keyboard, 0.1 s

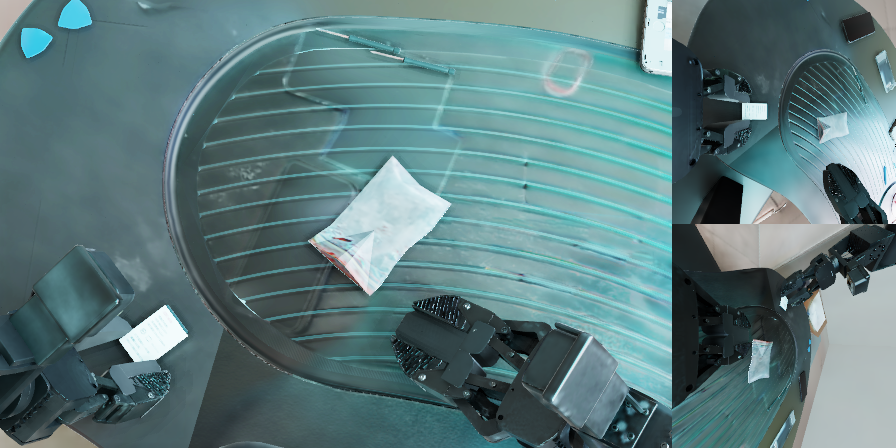R 50 794 120, -71 53 46, 54 0 84, 0. L -187 825 109, 34 91 25, 61 -1 -79, 32. Camera 838, -2 97 26, 100 2 0

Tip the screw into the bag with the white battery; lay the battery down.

R> a8 w5 L> z16
